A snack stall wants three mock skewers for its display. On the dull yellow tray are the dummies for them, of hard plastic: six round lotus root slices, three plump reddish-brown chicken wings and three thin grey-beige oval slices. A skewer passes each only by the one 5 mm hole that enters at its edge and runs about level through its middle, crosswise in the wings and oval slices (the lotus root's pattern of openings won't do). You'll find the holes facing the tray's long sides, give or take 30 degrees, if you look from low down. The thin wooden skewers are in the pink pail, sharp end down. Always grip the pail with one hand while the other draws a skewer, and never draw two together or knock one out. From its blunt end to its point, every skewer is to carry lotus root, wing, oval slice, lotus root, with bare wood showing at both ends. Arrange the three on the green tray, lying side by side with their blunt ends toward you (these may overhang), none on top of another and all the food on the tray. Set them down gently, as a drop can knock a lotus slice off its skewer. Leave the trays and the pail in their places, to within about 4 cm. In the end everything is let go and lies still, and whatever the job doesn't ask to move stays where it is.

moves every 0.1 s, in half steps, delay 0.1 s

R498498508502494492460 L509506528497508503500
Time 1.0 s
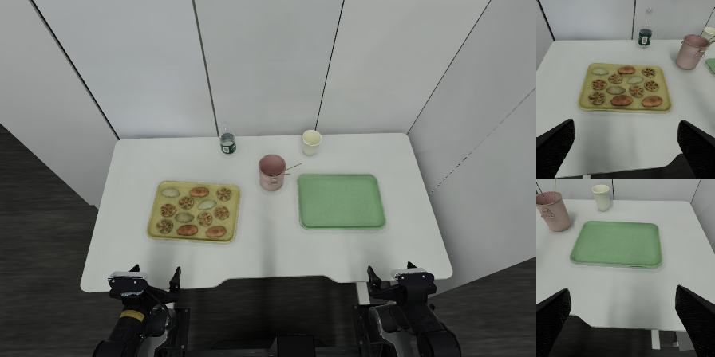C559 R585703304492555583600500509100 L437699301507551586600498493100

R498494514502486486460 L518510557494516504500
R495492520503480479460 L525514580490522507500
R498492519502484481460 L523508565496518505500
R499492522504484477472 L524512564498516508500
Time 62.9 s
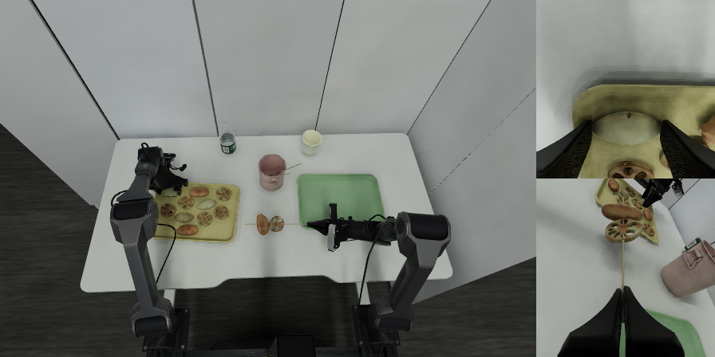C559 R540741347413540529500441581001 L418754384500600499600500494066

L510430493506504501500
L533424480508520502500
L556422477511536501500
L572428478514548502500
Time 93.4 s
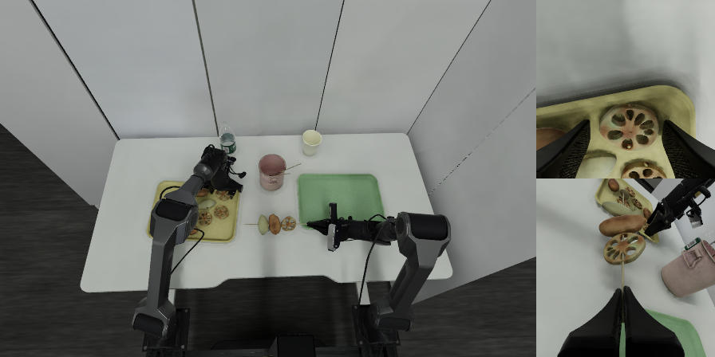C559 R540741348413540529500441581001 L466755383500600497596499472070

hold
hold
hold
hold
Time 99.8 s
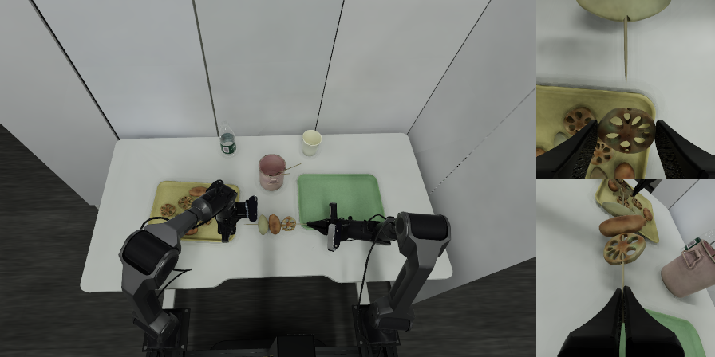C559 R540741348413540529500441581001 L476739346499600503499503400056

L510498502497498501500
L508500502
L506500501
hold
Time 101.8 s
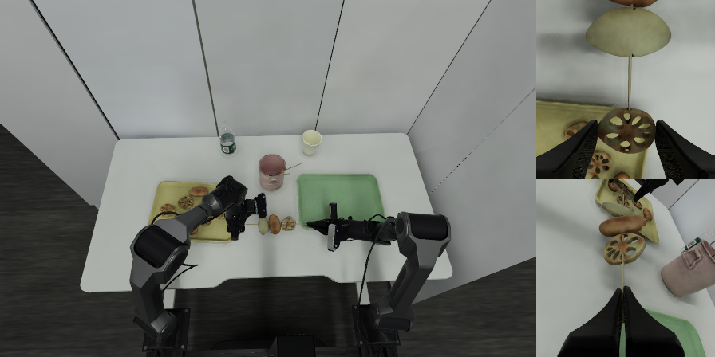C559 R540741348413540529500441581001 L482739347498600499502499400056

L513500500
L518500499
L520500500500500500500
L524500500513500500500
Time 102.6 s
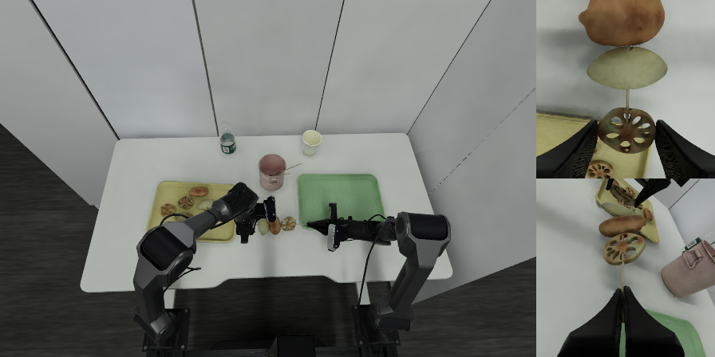C559 R540741348413540529499441581001 L490740347497599511502511401056

L534486498535498505500
L528486497531496505500
L521486497526496505500
L519488498523498504500
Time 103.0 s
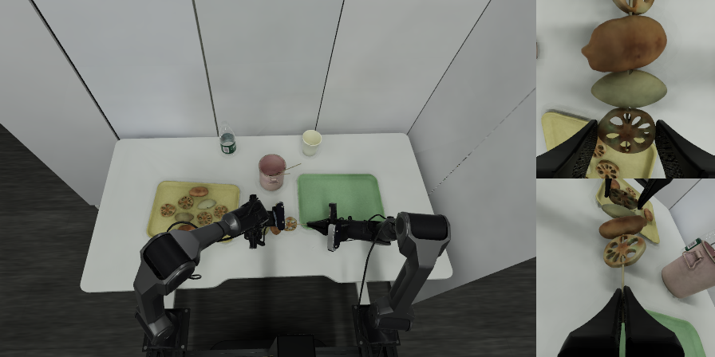C559 R540740347413540528499441581001 L495738346492596527503528404056

L519486498521500503500
L519488498519500502500
L517490497518500504500
L517490497518500504500
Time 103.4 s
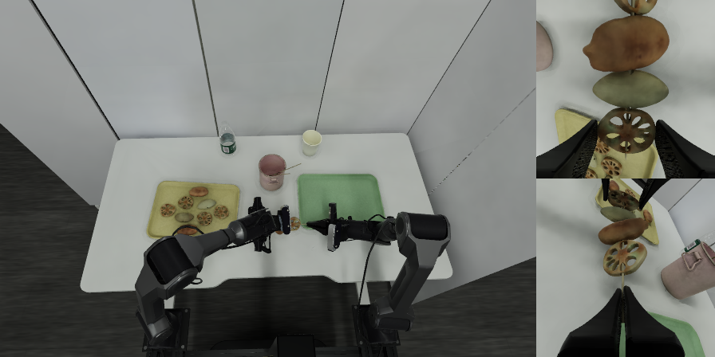C559 R539740347412539528500441581001 L498737346489592537504537407056

R502504501 L512494497512500503500
R502504501 L507496499506502501500
R502504501 L504496500
R502504501 L504498500
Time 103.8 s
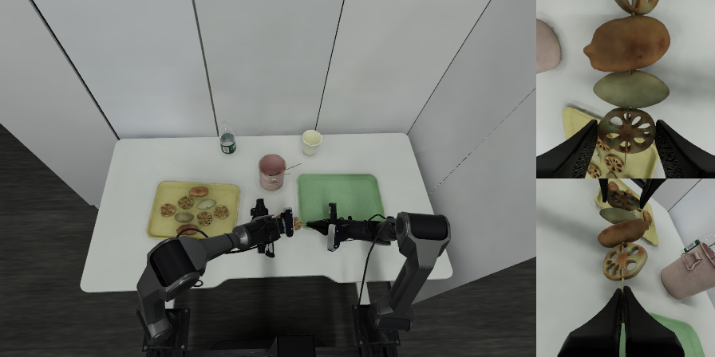C559 R539740347412539528500441581001 L499736345488591540504541409056

R502504501 L504498500
L504498500
L504498500
L503498499
L503498499
hold
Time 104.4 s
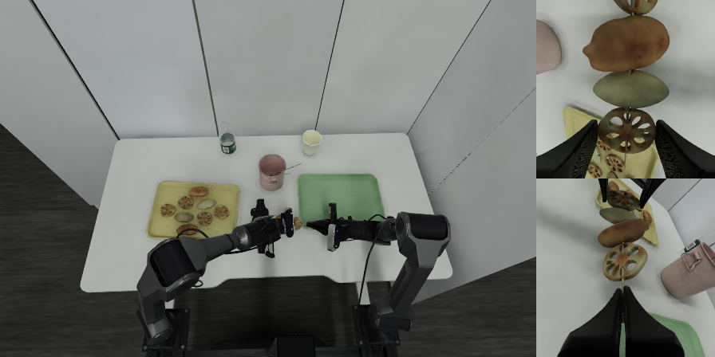C559 R539740347412539528500441581001 L499736345488590541503541409056

hold
hold
L502496501
L502496501501500498540
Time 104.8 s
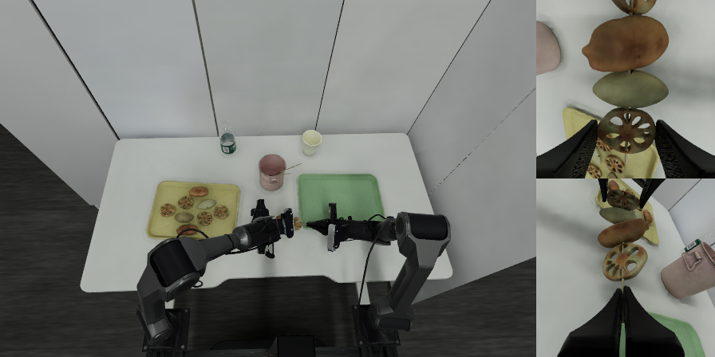C559 R540740347412539528500441581001 L499737345488590541503541409056

L502496501501500498540
R498496499 L499498502500498500530
R495492496 L494502504499498502511
R495490496 L492502503
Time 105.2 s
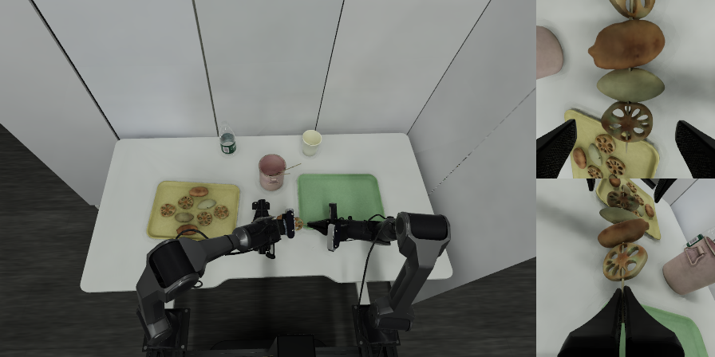C559 R540742348414542529499441581001 L500736345490590542502542409098

R495492496 L494502504
R497492497 L494502504
R497496497 L495502502
L475484493493498501500
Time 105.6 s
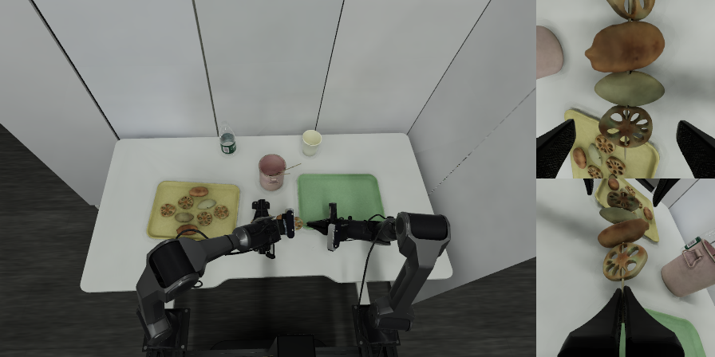C559 R540741348413540529500441581001 L500736345489590542502542409099

L452468485485498500500
L447464480485500500500
L434474485479498497500
L423484491477498494500
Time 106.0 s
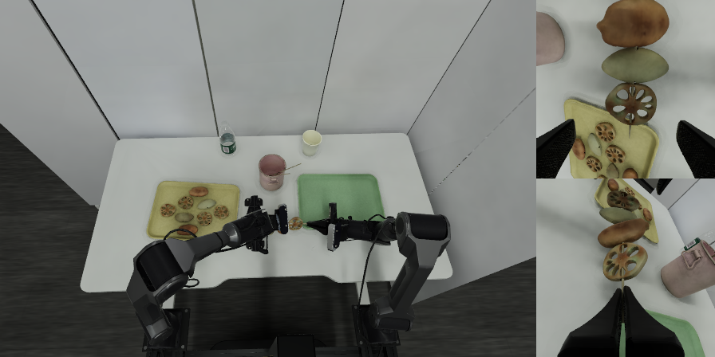C559 R540740348413540529500441580001 L493730344491593536505536407099

L442492493480500495500
R516502503493512501499 L446508513499498488500
R534504507488526503499 L451520530516496483500
R532504506488526503499 L462520531518496484500
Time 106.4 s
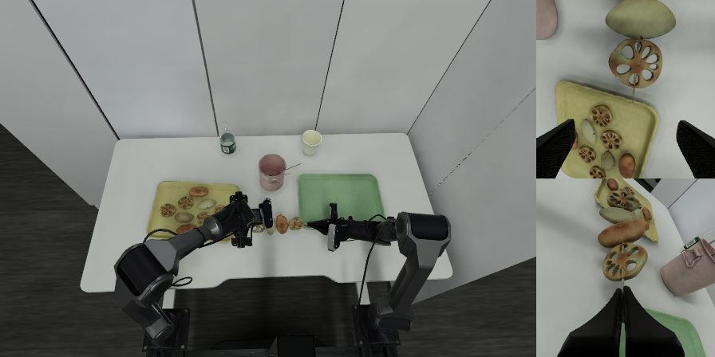C559 R542741348414540531503443582001 L482731346495595531509531405099

R537500510485532504499 L470516550526494481500
R543498513483538503499 L475514564532494477500
R550500512480544504499 L482514578536494470500
R552502511478546505499 L487512582536494466500
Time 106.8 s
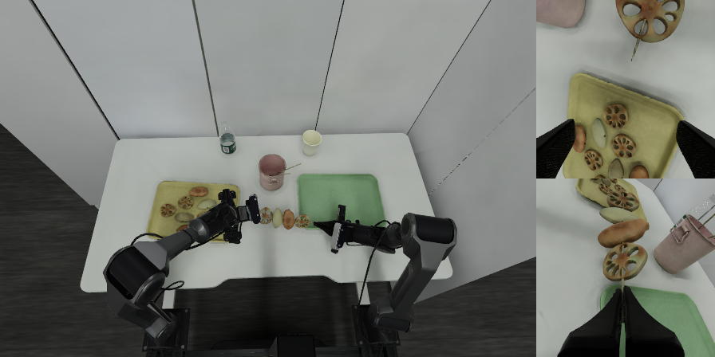C559 R547741349419541543520450584001 L476734355503589545518544412099

R553502509478548505499 L503510580529498461500
R554502507479548508499 L513514577524500458500
R554502507479548508499 L524518568517504457500
R554500507479548508499 L529518562512506455500
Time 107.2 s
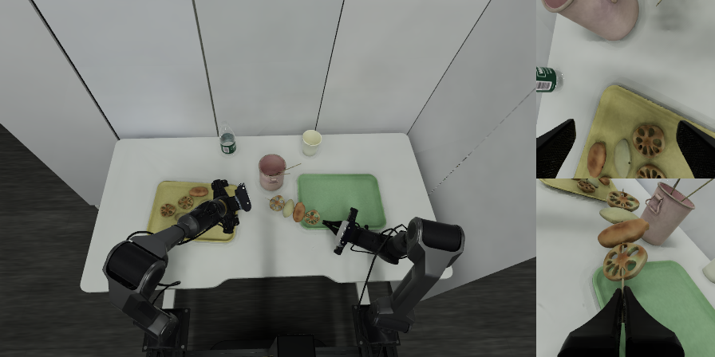C559 R555741350430543557543461582001 L476735369520578559531552420099

R554500507481548509499 L535518553506510452500
R552500506481548509499 L540518547500512452500
R555500505482548510499 L545514540496514452500
R555500505482548511499 L547510537494514451500
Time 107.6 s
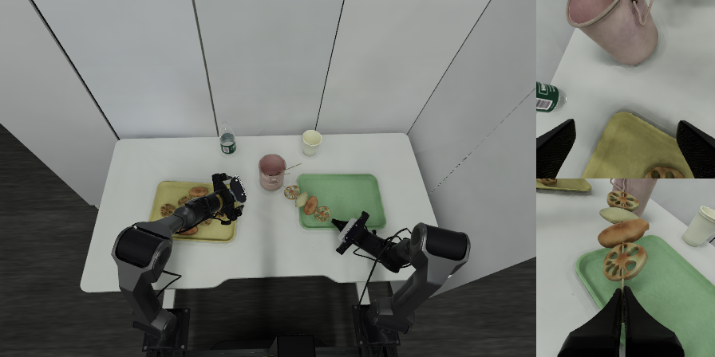C559 R563741351444546569564472571001 L481739378541569559540545420099

R557500504482548511499 L544510533489514451500
R557502504482548511499 L543510531487514452500
R560502503482548510499 L542510528484516453500
R563504502484548510499 L541510525481516454500
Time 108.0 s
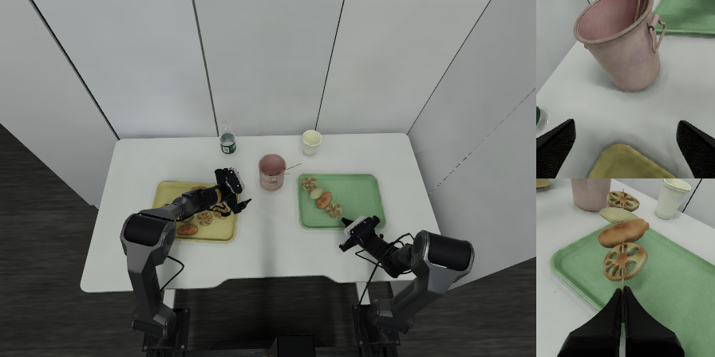C559 R571741351459550577581482555001 L487741384561559552544529415099

R564506499484548510499 L540512523481518456500
R563508496484550510499 L538512522478518457500
R565510492482550511499 L538512524477520459500
R565510488482550511499 L537512526477522459500
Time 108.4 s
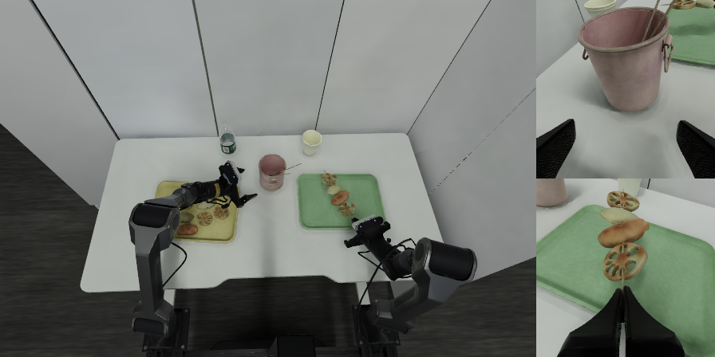C559 R581741352478554581594490533001 L492744389577548541542510410099

R563512483483548512499 L526506514483516470500
R562514480483546512499 L517502501490510484500
R548526482487536509499 L509498495496504494500
R535532485490526508499 L506498496
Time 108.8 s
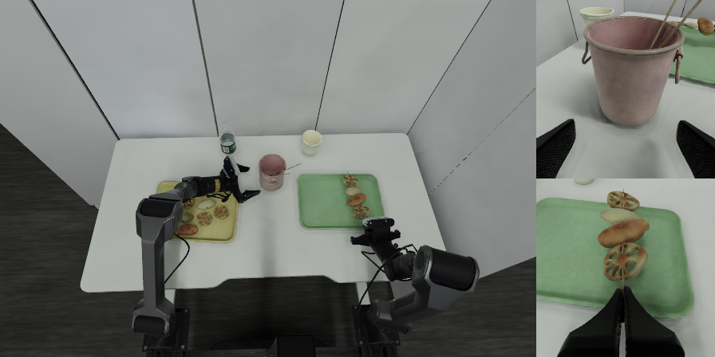C559 R590744349493560580599498510001 L494745392584542534538499407099

R523534488491518505499 L506498496
R514522493497510503499 L506498496
R508518497498506499499 L506498496
R505518498 L505500498
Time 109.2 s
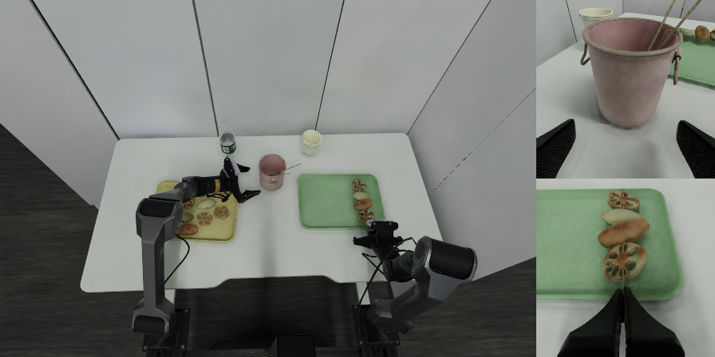C559 R593748348497563578600501503001 L495745391585541533537499407099

R503520497
R503514499
R501514498
R501516498
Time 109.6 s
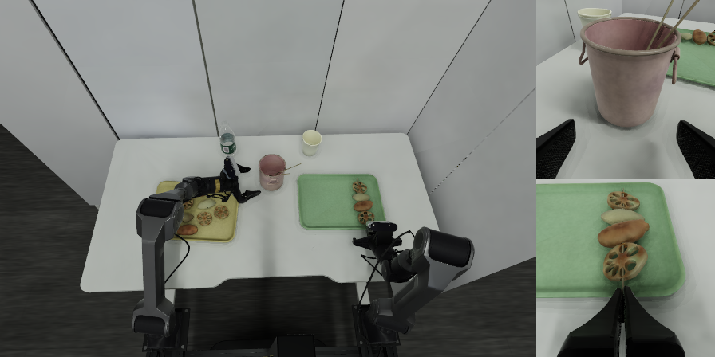C559 R593751348498563578600501502001 L495745391585541533537498407099

R501518498
R501512498
R500508496
R501508494
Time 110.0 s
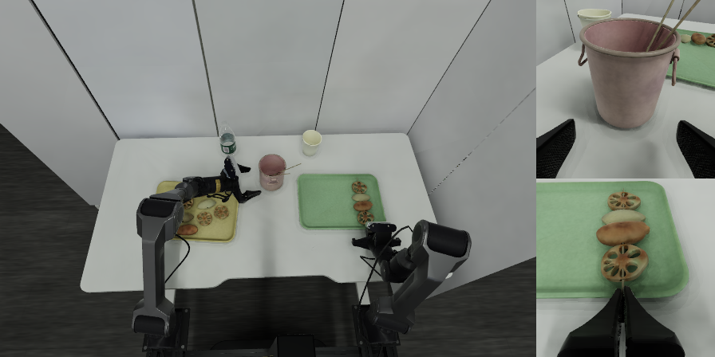C559 R593752349498562579600501502001 L495745391585541533537498407099

R501506494
R501506494
R500506496
R500506496
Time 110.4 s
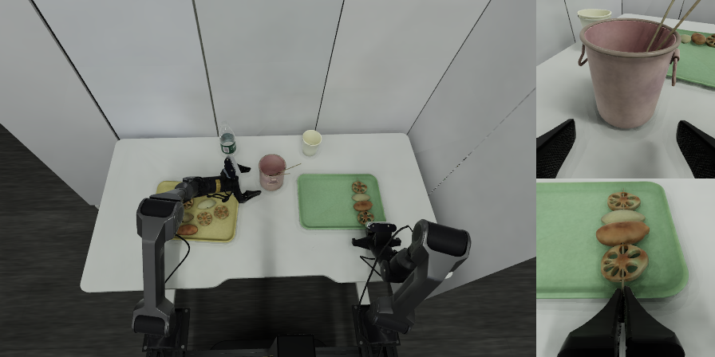C559 R593752349498562579600500502001 L495745391585541533537498407099

R500506496
R500504496
R502504496
R502504496
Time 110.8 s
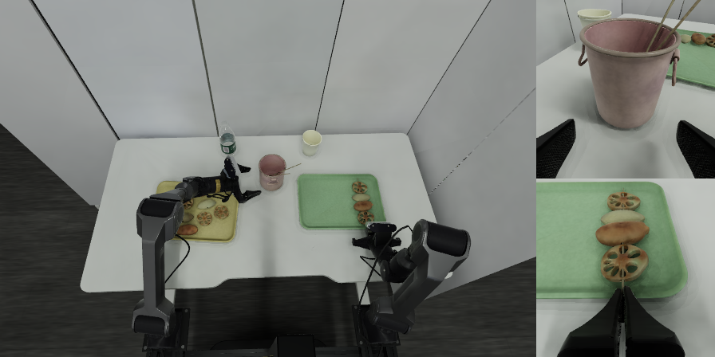C559 R593752349499562579600500502001 L495745391585541533537498407099

R499504497
R499504497
R499504497
R501504498
R499504497
R499504497
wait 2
R501502498499500502525
R501502498499500502525
R500498500500500500517
R499492506
R499490506
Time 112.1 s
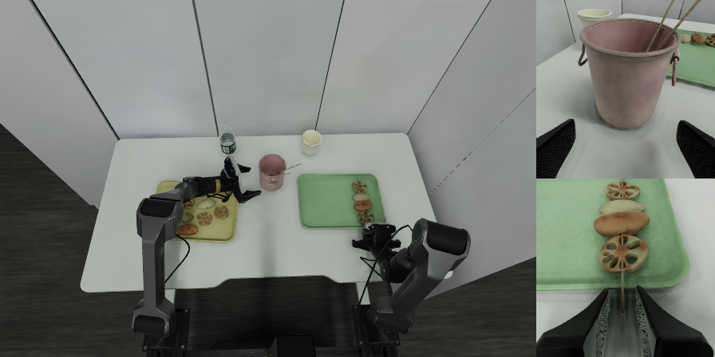C559 R593754348499564577600501501025 L495745391585541533537498407099

R499490506
R499490506
R500452496
R499416482505498498500
R489426491501484489500
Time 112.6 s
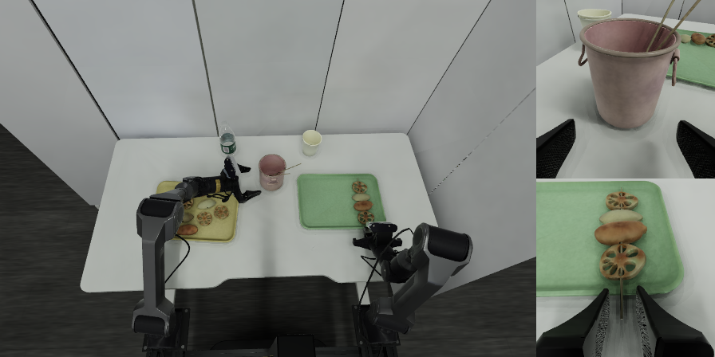C559 R594746348500560580600499501025 L495745391585541533537498407099

R479458503495472478500
R474478523496464470500
R474478539502460466500
R472476542503458464500
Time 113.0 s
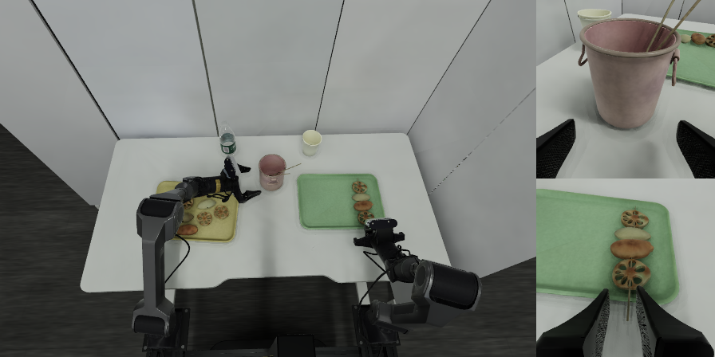C559 R590741349494562578598488517025 L495745391585541533537498407099

R470476541503458464500
R469478539503460464500
R468478536503460464500
R466476535506460463500
